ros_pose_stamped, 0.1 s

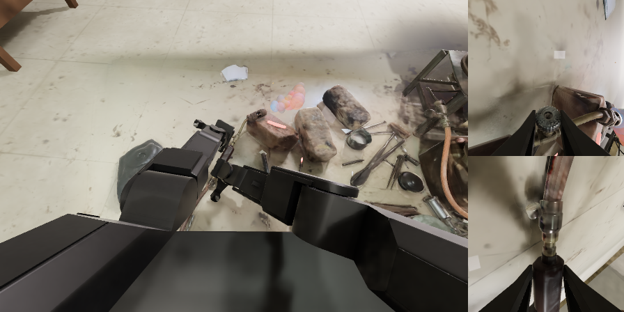R 563 88 43, 52 38 -77, 22 80 55, 33. L 689 57 99, 62 -28 -73, 60 -44 67, 26. Base. Camera 219 27 765, 49 1 -87, 1 -100 -1
right_pose: {position: {x: 0.5630, y: 0.0882, z: 0.0435}, orientation: {x: 0.185, y: 0.922, z: 0.254, w: 0.229}}
right_gripper: {position: 0.0330}
left_pose: {position: {x: 0.6894, y: 0.0572, z: 0.0986}, orientation: {x: 0.817, y: 0.445, z: 0.224, w: 0.290}}
left_gripper: {position: 0.0264}
base: {forward: 0.0000, left: 0.0000, turn_left: 0.000}

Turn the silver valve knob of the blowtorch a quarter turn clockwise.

right_pose: {position: {x: 0.5629, y: 0.0882, z: 0.0435}, orientation: {x: 0.184, y: 0.922, z: 0.254, w: 0.228}}
right_gripper: {position: 0.0000}
left_pose: {position: {x: 0.6873, y: 0.0612, z: 0.0943}, orientation: {x: 0.807, y: 0.413, z: 0.248, w: 0.342}}
left_gripper: {position: 0.0200}
